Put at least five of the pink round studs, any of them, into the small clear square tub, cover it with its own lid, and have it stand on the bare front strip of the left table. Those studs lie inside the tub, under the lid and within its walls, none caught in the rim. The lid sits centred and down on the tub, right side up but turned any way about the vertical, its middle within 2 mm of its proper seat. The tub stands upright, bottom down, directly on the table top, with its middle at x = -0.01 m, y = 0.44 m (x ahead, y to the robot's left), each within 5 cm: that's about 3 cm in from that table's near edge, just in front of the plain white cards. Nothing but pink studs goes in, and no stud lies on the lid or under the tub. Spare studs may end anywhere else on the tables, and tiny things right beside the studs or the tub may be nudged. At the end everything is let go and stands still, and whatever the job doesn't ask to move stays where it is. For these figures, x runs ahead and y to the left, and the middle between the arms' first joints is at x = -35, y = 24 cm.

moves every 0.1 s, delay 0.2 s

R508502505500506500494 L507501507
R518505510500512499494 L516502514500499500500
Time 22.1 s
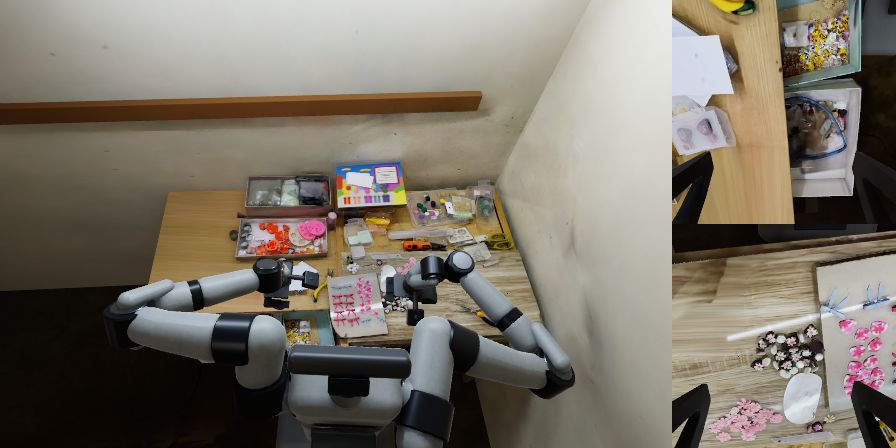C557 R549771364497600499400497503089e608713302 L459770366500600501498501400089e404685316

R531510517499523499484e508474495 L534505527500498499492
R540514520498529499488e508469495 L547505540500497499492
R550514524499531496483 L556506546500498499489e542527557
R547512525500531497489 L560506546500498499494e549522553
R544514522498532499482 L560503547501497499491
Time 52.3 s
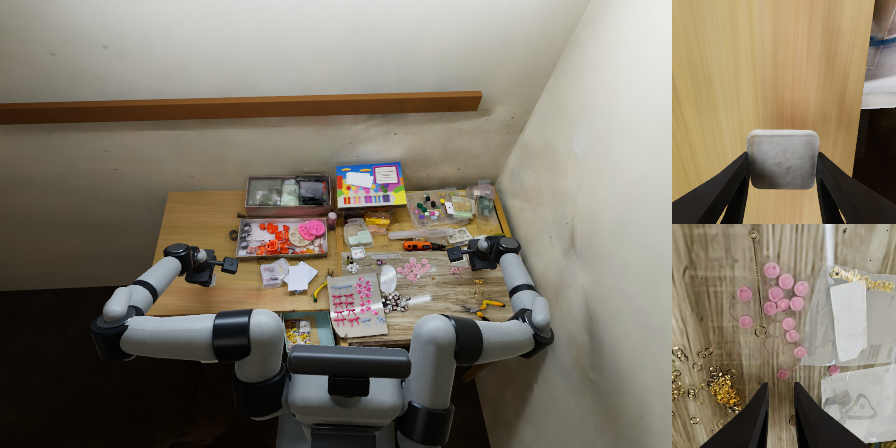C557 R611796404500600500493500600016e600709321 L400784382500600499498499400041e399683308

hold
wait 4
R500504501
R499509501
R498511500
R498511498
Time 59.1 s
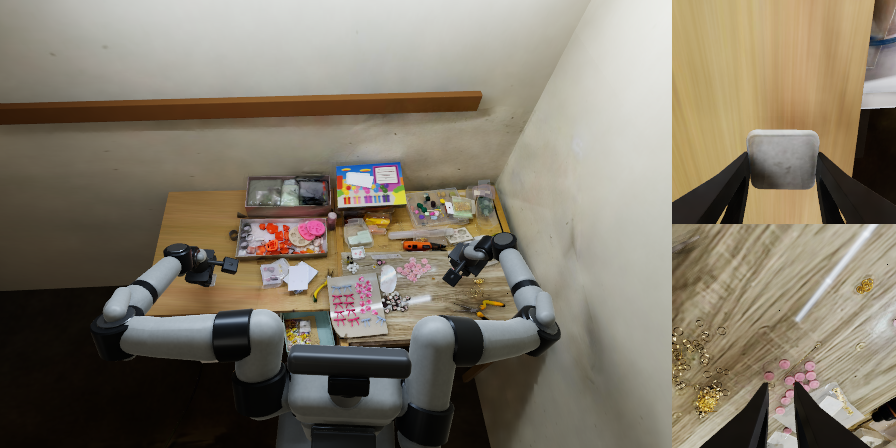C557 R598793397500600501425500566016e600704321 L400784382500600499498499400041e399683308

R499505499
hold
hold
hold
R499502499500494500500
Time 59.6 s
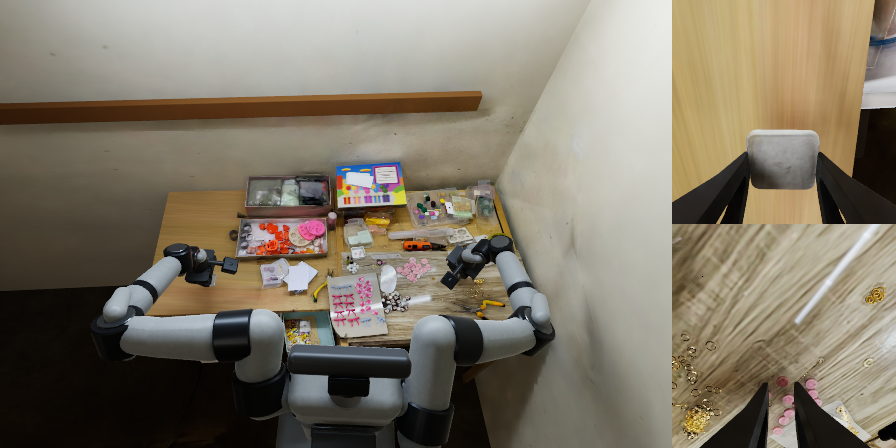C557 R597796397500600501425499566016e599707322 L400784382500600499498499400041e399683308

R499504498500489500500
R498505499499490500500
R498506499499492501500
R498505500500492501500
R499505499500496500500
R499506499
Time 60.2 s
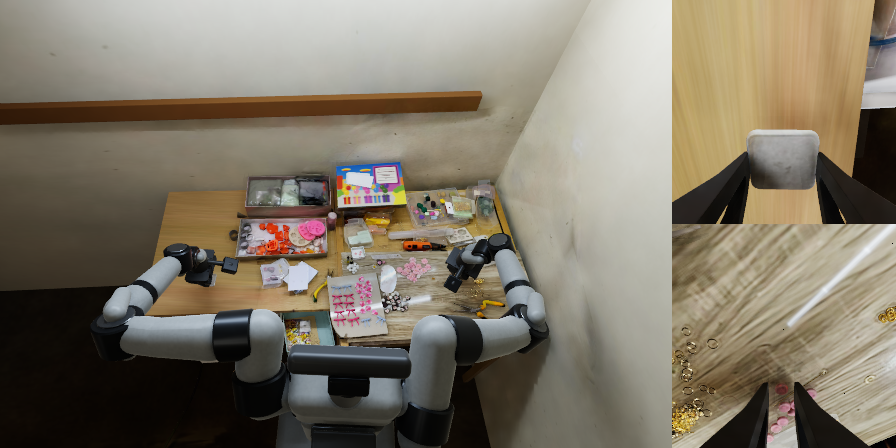C557 R597798397500600501415499553016e598709324 L400784382500600499498499400041e399683308

R499506500
R500505500
R500503500500500500484
R500503500500500500484
R498503500500500500495
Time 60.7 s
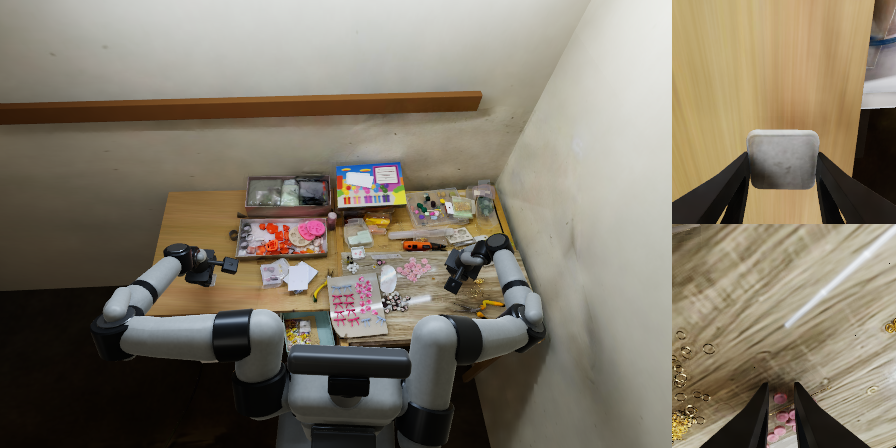C557 R597799397500600501414500552006e597710324 L400784382500600499498499400041e399683308

R498503500500500500494
R498503500500500500495
R497502500
R498503499
R499502500
R499502500
R498503499
R499503499
R499502500
R499502500
R499503499
R499503499
R499502500
R499502500
R499502500
R496493500
R493484501
R483469505
R478456510501502497494
R468465515502495498495
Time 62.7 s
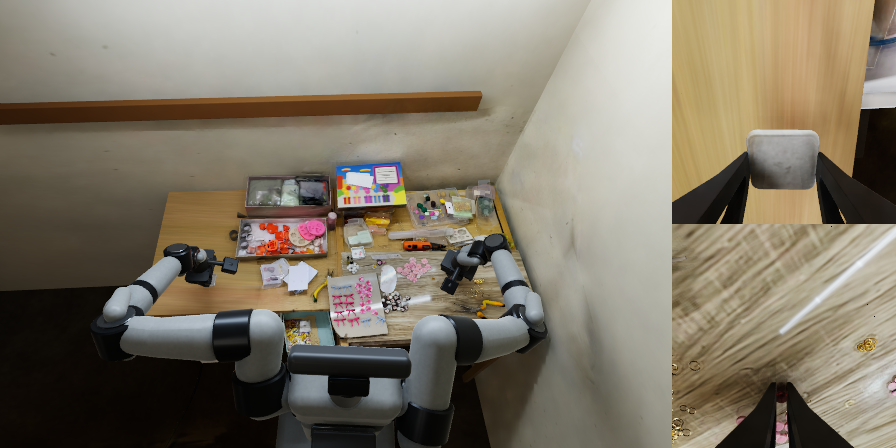C557 R590796395497600498414499551006e597708324 L400784382500600499498499400041e399683308

R466485514502488498495
R453499511500484498494
R436502510498482499494
R429500514499481500495
R430495518501480500495e467519527
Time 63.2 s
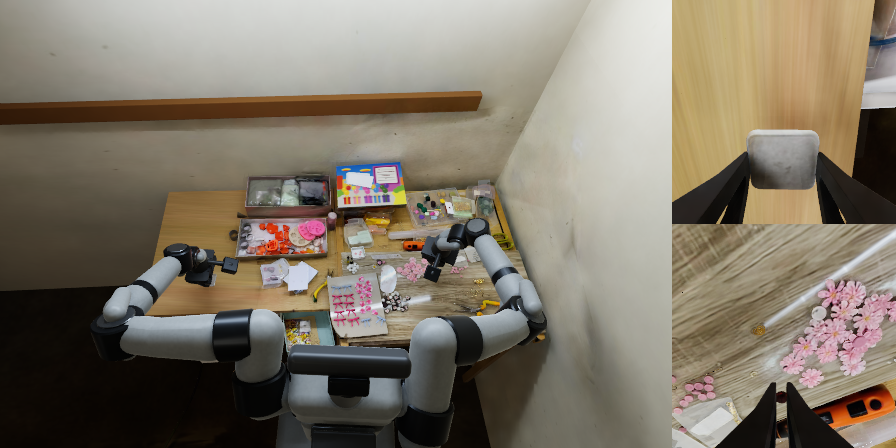C557 R568788402499600499406499534006e592706329 L400784382500600499498499400041e399683308

R433497516501481499495e462518527
R431498515501482500495
R431500513500481499494
R431498515500481499494
R443496514501484500495
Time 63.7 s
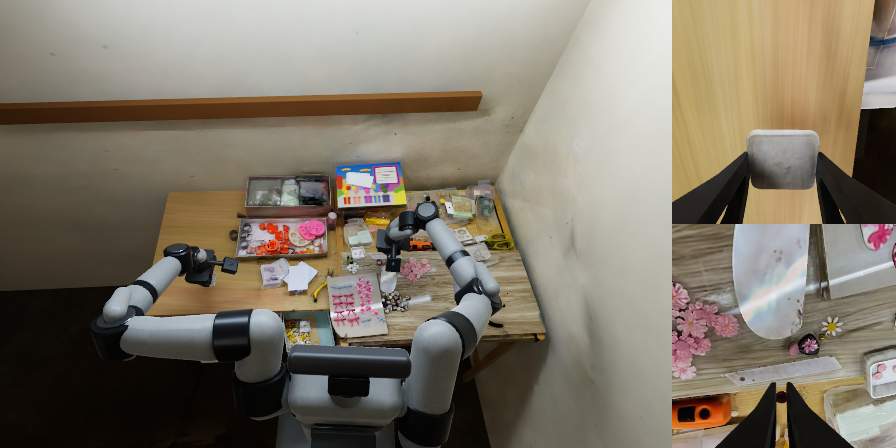C557 R534789410499600499400499501006e574713343 L400784382500600499498499400041e399683308

R451495511501487501495
R474507505500493501494
R490516501
R499516498
R501514496
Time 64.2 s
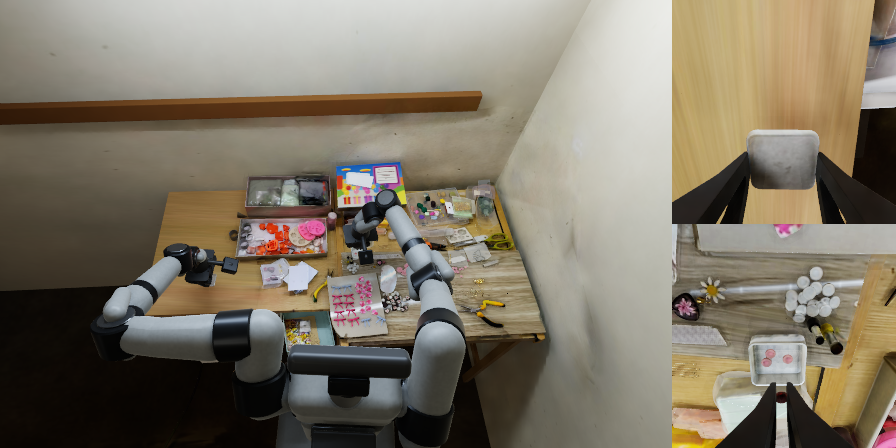C557 R516789417499600502401499484006e553715351 L400784382500600499498499400041e399683308

R499505499e497495502
Re499492502
R502497504
R503496506
R504498504
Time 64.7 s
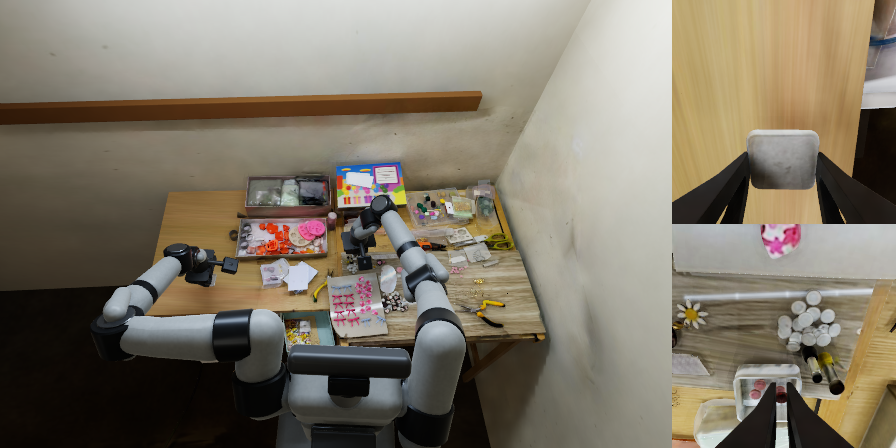C557 R515794414499600499402499481006e551717351 L400784382500600499498499400041e399683308

R505499505
R504499503
R501499502
hold
hold
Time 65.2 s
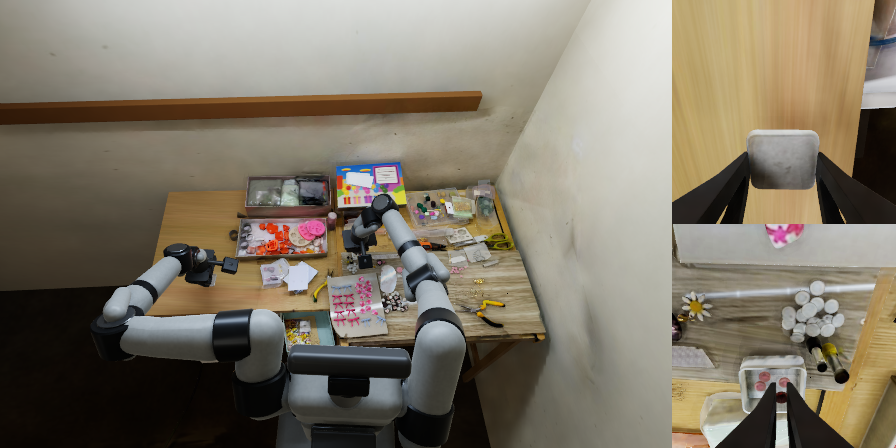C557 R515794415498600500401498483006e551716351 L400784382500600499498499400041e399683308

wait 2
R501504502
R501507504
R496509500
R491509495
R493507492498498501514e494494502
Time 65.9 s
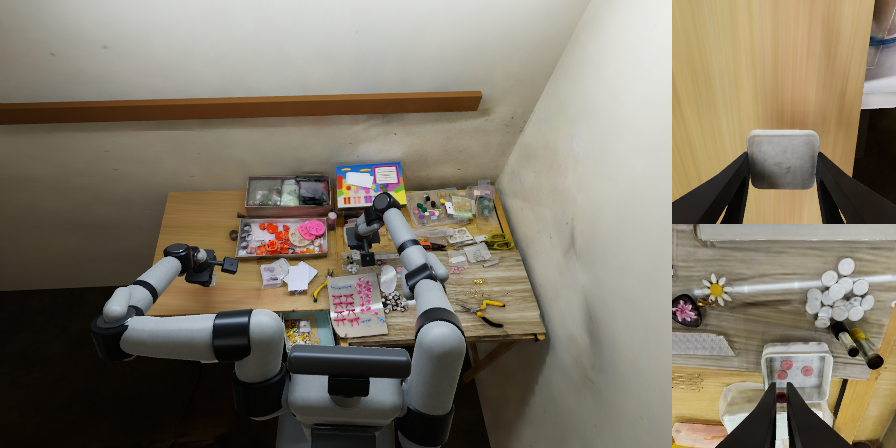C557 R518794419501600503401501486006e550716351 L400784382500600499498499400041e399683308

R496504493498499500510e497491502
R498490499499500500507
R500479502
R516475498
R533475495
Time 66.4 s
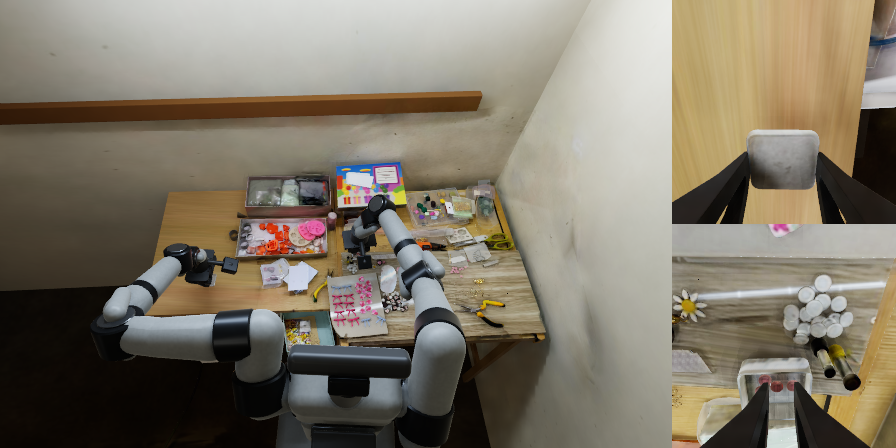C557 R515794416499600499401499484016e552713351 L400784382500600499498499400041e399683308

R549485495501505498500
R552495494501509498500
R558500489500511499500
R567503485499513499500
R575503484499514499500
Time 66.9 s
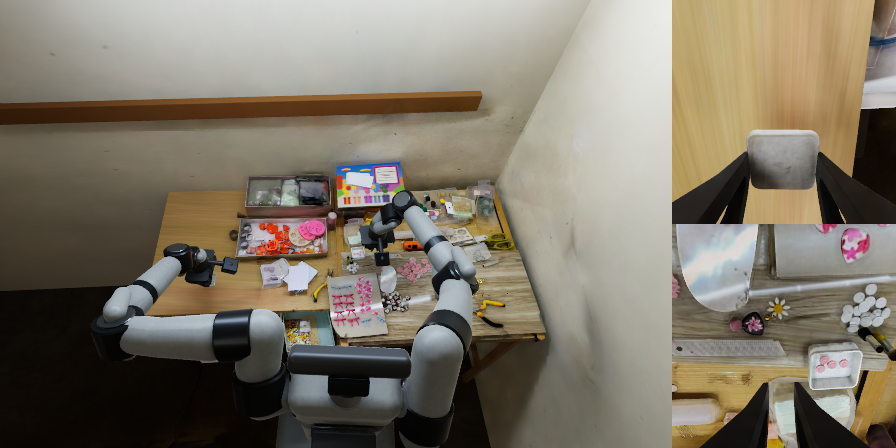C557 R533786412498600501400498492016e570707346 L400784382500600499498499400041e399683308

R574503483499514499500
R569503482499513500500
R567503482499513501500
R568503482499513501500
R569501484499513500500
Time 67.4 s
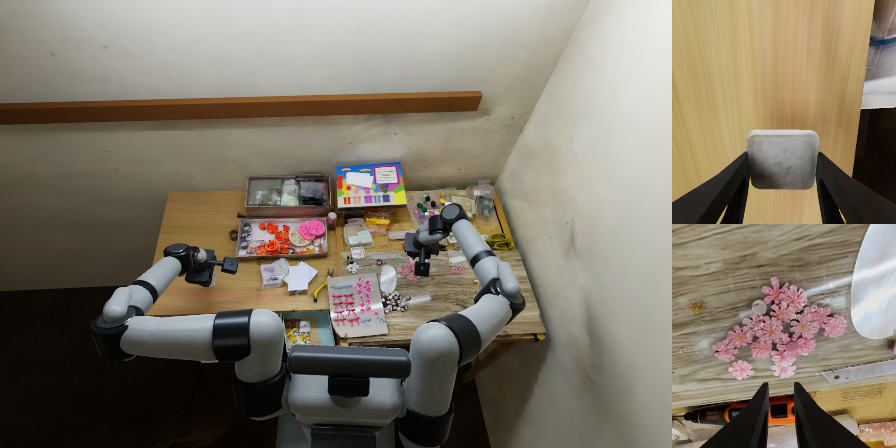C557 R569786404500600501401500515016e588703334 L400784382500600499498499400041e399683308

R562501485499512500500
R555502483499510500500
R537510484498506501500
R524517487498504501500e503515496
R507523491498501502500e499520500
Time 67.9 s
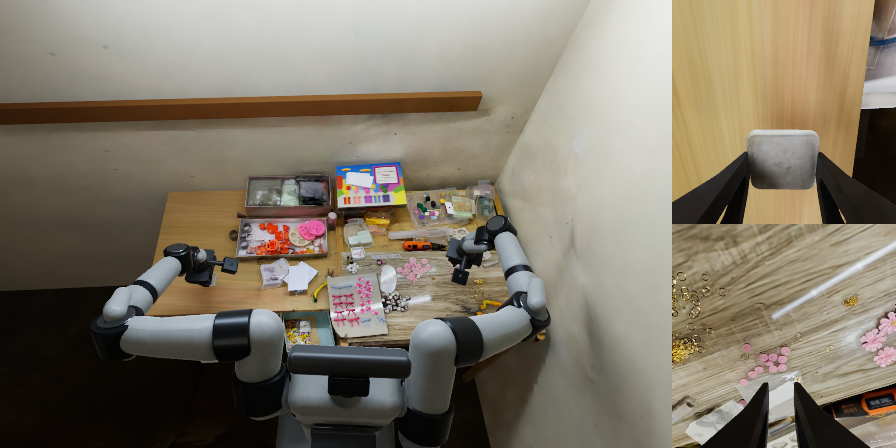C557 R599786399502600503407500536016e596702327 L400784382500600499498499400041e399683308

R496527491497498502500
R490521494497497503500
R490514496498498503500
R494506496
R495503497
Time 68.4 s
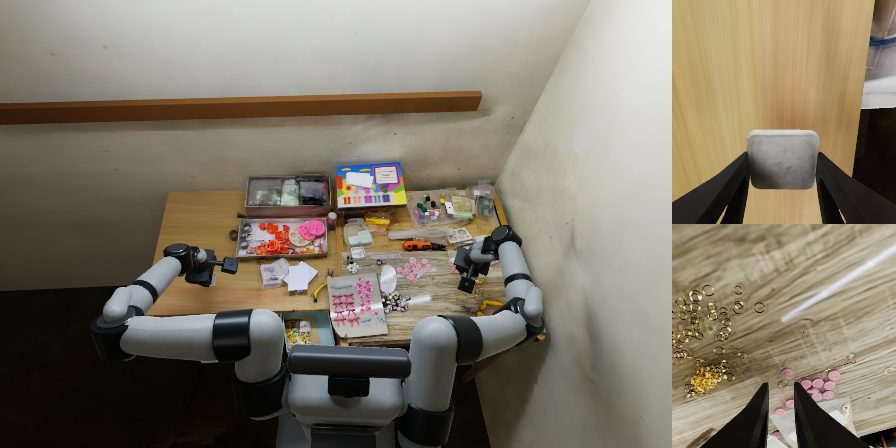C557 R602796397501600501407501537016e596708327 L400784382500600499498499400041e399683308

R496501498
R496501498
R496501499
R496501498
R496500498
R497500498
R498500498
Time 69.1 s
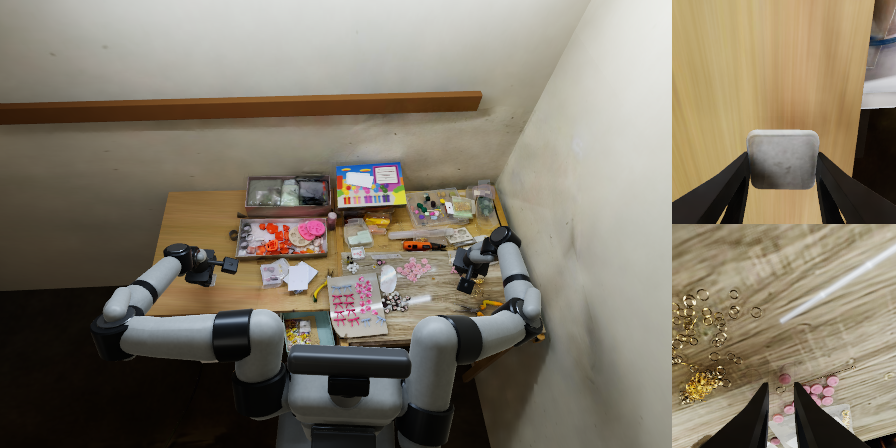C557 R602796397501600501407500537016e595708327 L400784382500600499498499400041e399683308

R498501499
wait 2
R499502500
R499504500
R499506500
R500506500
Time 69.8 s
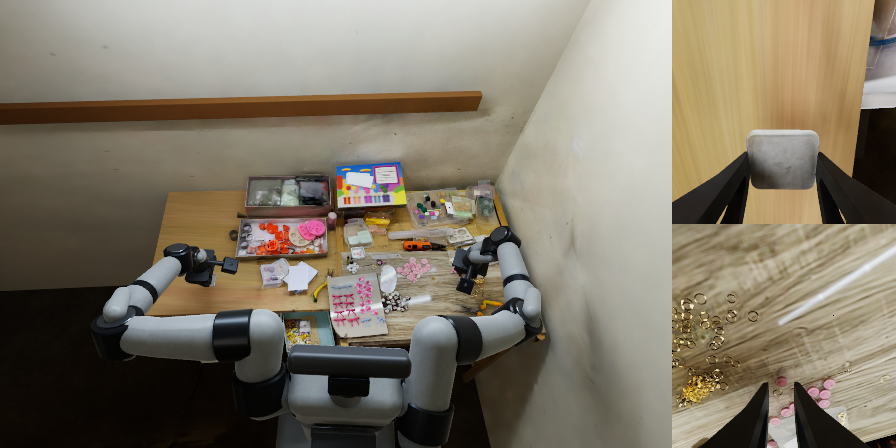C557 R601796397500600501407499536016e595709327 L400784382500600499498499400041e399683308

R501506500
R501505500
R500506499
R500506499
R501506499
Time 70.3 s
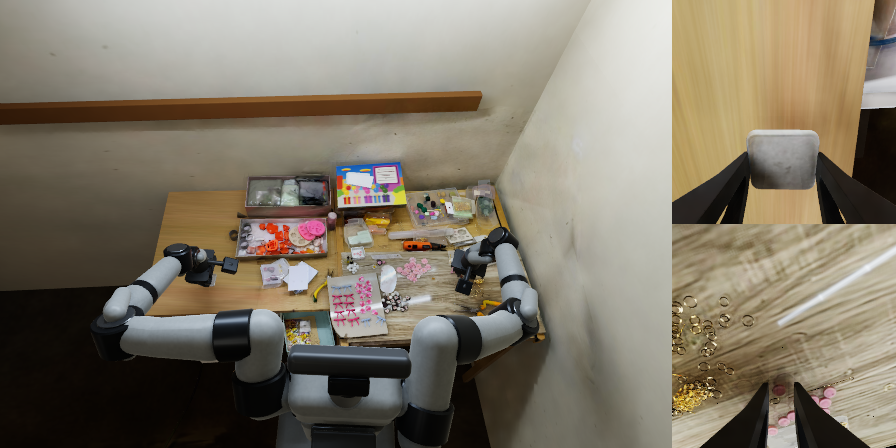C557 R600799397500600501407499536016e594710328 L400784382500600499498499400041e399683308

R501504500500500500485
R501503500500500500485
R498503500500500500494
R498502500500500500494
R499502500500501500494
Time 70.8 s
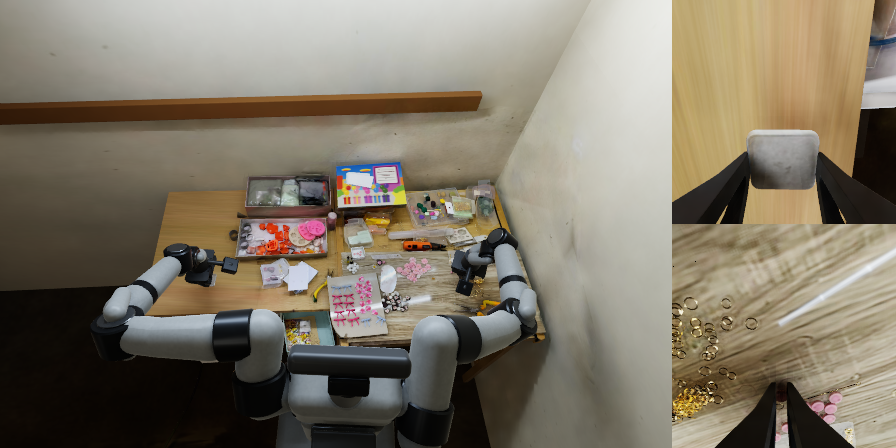C557 R601799397500600501407500536007e594711328 L400784382500600499498499400041e399683308

R499502500
hold
hold
R501502500
R501502500
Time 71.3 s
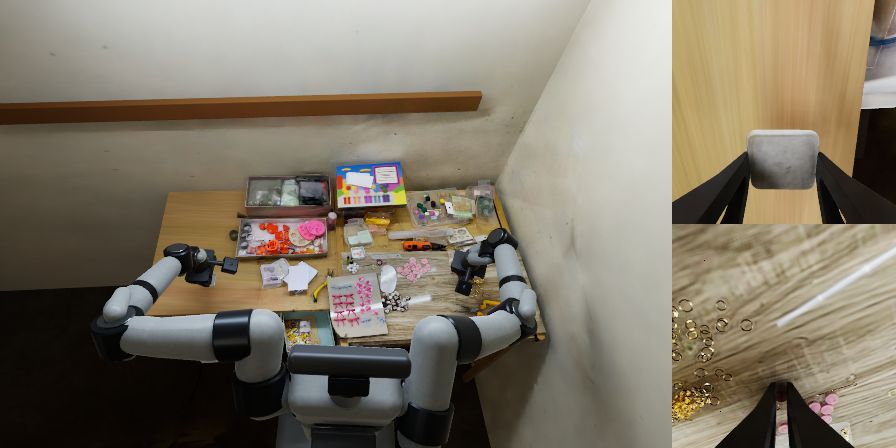C557 R601799397499600501407499536007e594710328 L400784382500600499498499400041e399683308

hold
R497492501
R495483501
R482467506
R474456511
R462462520503494499494
R458480520503489499494
R444493517501487499494
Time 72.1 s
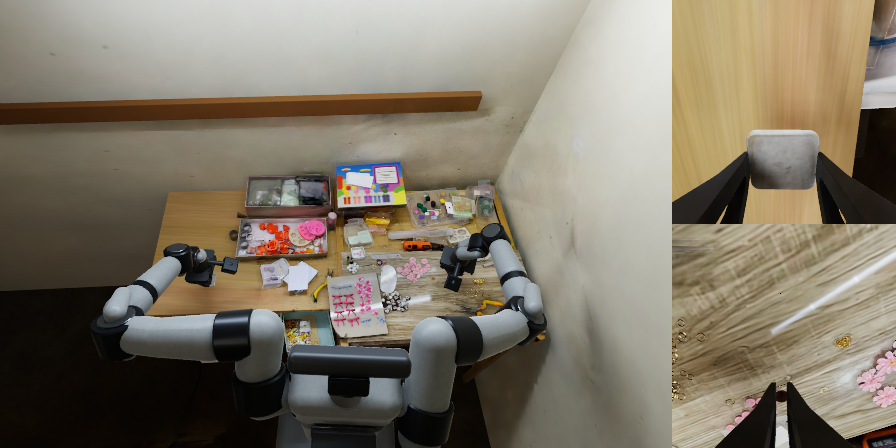C557 R587788399499600500406499533007e594705328 L400784382500600499498499400041e399683308

R433501513499486500494
R429496518501486501494
R431493520502486501494
R434494519501486500494e464514524
R434496516500485500494e458514525
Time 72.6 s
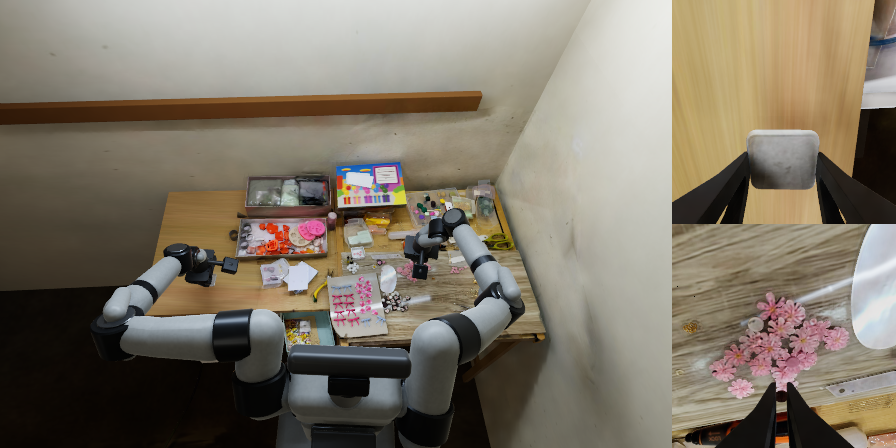C557 R556788407499600500401499512007e583708338 L400784382500600499498499400041e399683308

R431496516500486501494
R431498513500485500494
R440496513501487500494
R448495511500488501494
R469503506500493502494
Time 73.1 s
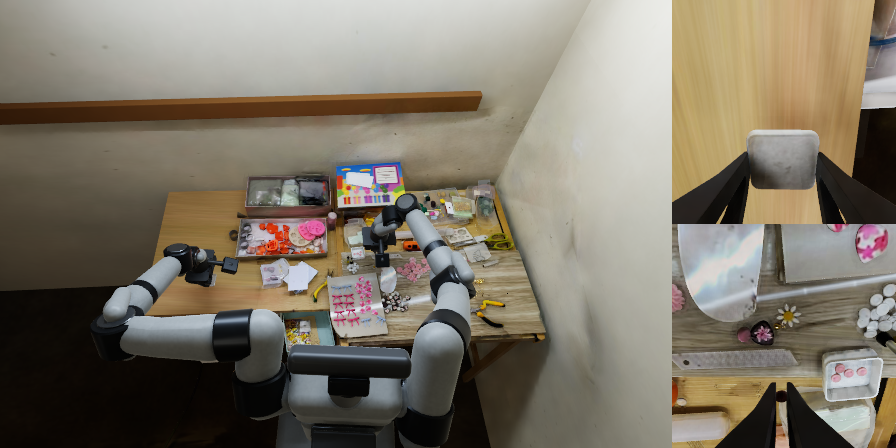C557 R525789415501600500401501490006e562712349 L400784382500600499498499400041e399683308

R484511500499497502494
R497513498e490501501
R503512496
R502503500
R498497502
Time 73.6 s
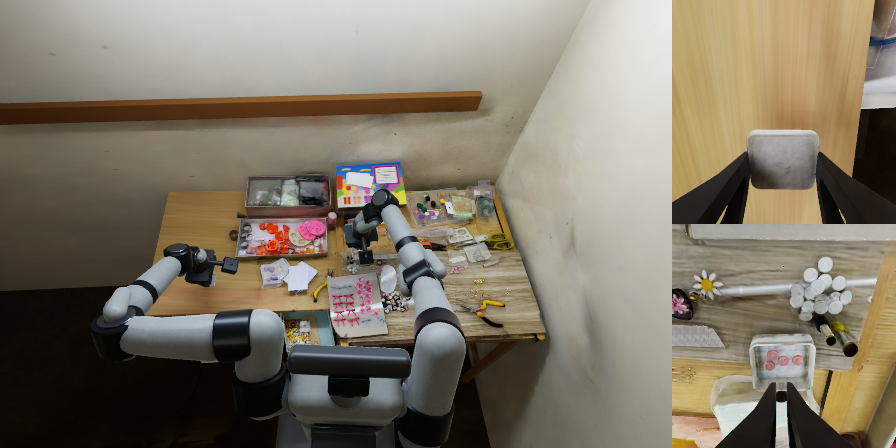C557 R518794416500600499401500484006e549714352 L400784382500600499498499400041e399683308

R498496502
R500496502
R501496502
R502497501
R501497501
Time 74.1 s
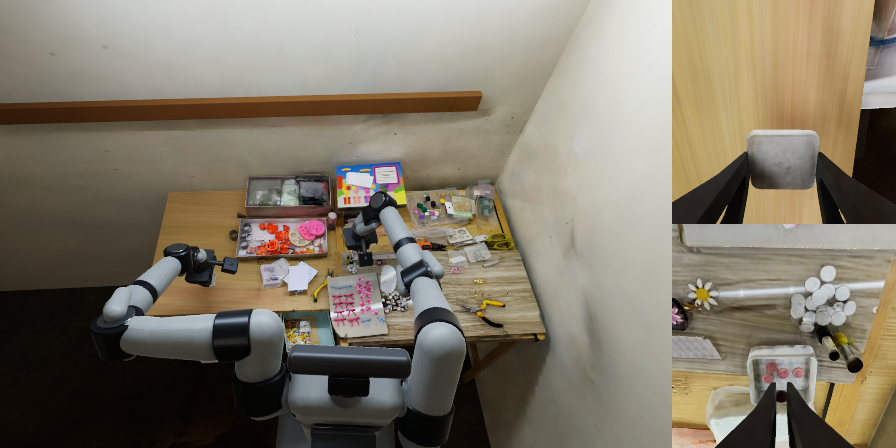C557 R517794417500600500401500484006e548714352 L400784382500600499498499400041e399683308

R502498501
R503499500
R502500500
R503501499
hold
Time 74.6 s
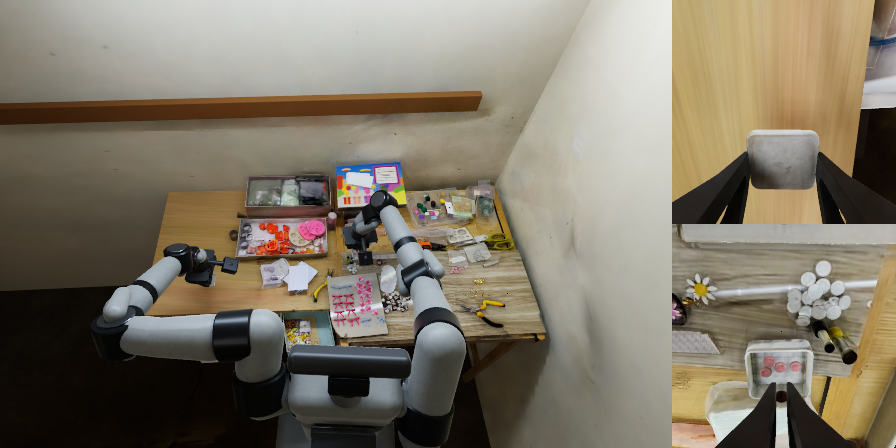C557 R517793417499600500401499484006e548713352 L400784382500600499498499400041e399683308

hold
hold
hold
R499504499
R498508498
R498510499
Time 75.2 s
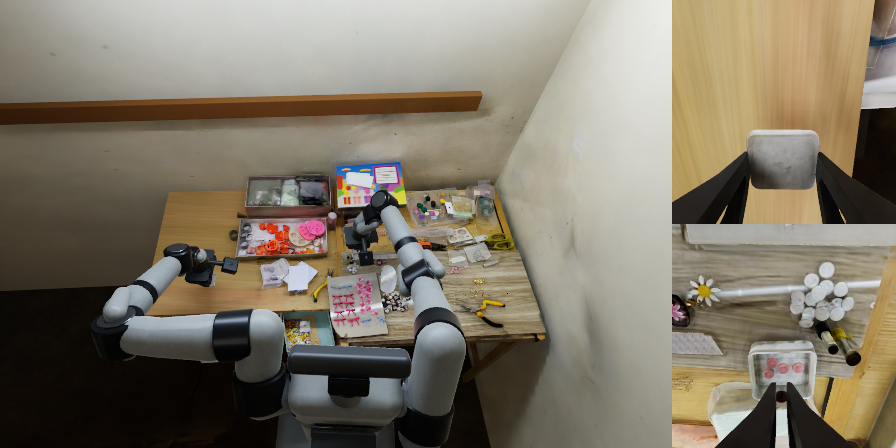C557 R517793417499600500401500484006e548714352 L400784382500600499498499400041e399683308

R495511498
R493506498500500501514e494495501
R494503499500500501509e495491502
R497495503501501501507
R498486506
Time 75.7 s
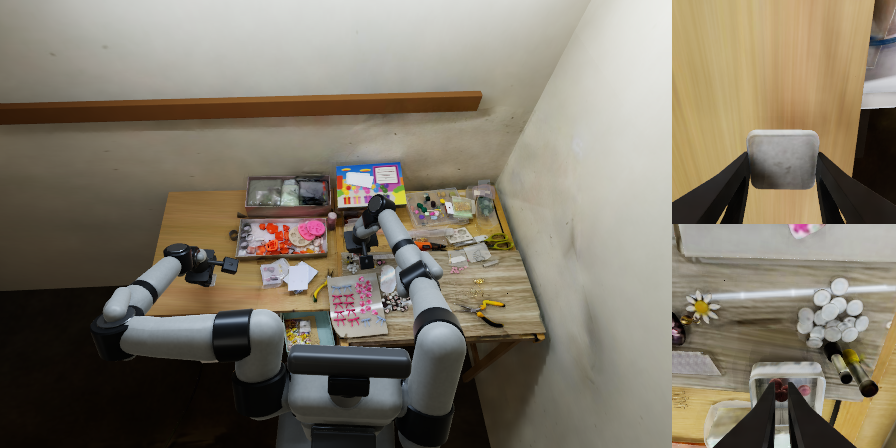C557 R517798415500600498402500482016e547714352 L400784382500600499498499400041e399683308

R499486505502501500539
R503486507502502499539
R503491506502502499525
R501496505502501500506
R502500504
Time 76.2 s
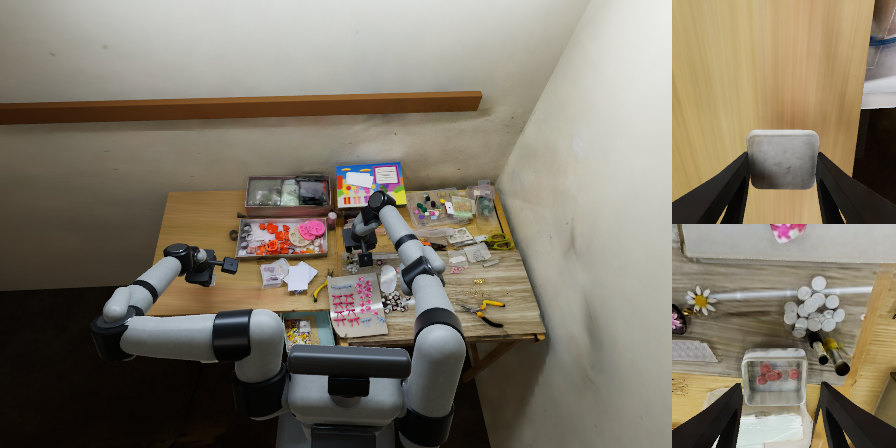C557 R516791416499600499402499482053e548710353 L400784382500600499498499400041e399683308

R501501504e498495501
R500501504e497495501
R500500504
R496497503
R496499502
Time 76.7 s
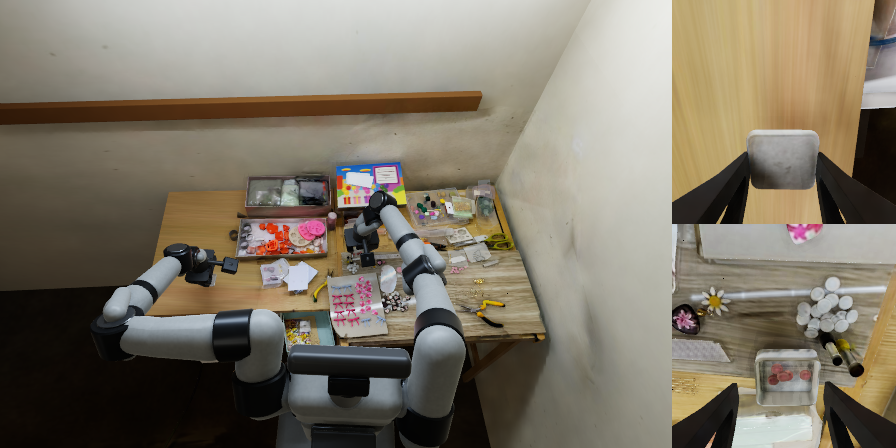C557 R518792416500600499401500483053e549709353 L400784382500600499498499400041e399683308

hold
hold
R498500499
hold
hold
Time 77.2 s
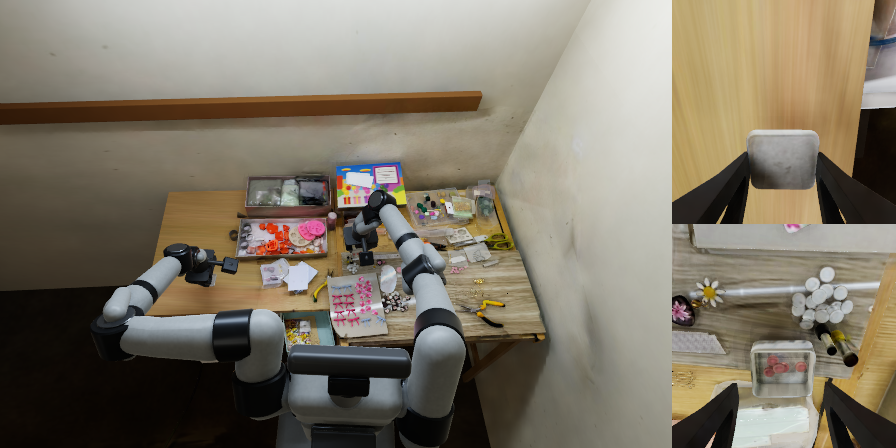C557 R516792416499600500401499483053e548709353 L400784382500600499498499400041e399683308

hold
hold
R500505501
R500510502
R498512500
R495515493
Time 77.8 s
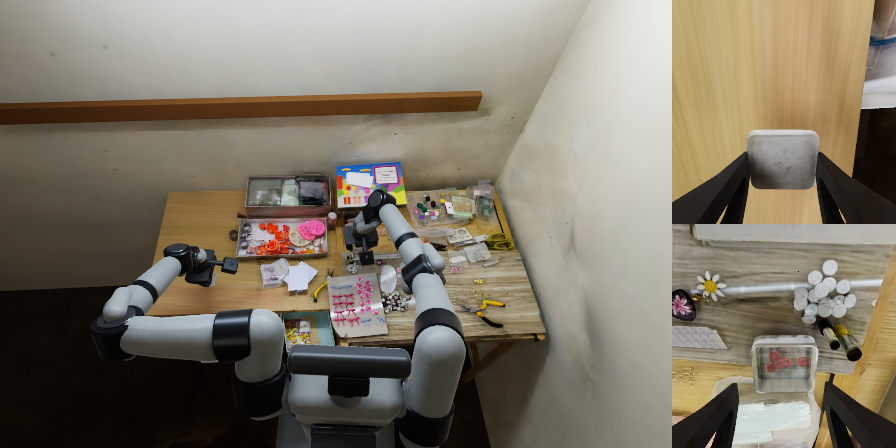C557 R518792419500600503401501484053e547709353 L400784382500600499498499400041e399683308

R496513491497499500500
R498511493e492501500
R498506494498499500494
R497502495498499501494
R500501497499499500489
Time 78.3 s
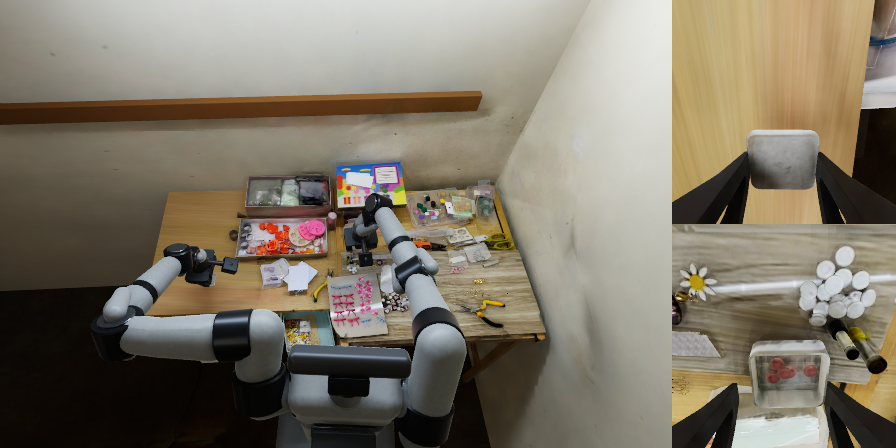C557 R517798418500600501401500485052e544711353 L400784382500600499498499400041e399683308

R501501498499500500489
R501501496499500500489
R501501497499499500489
R505502500500500498494
R500500499499500500494
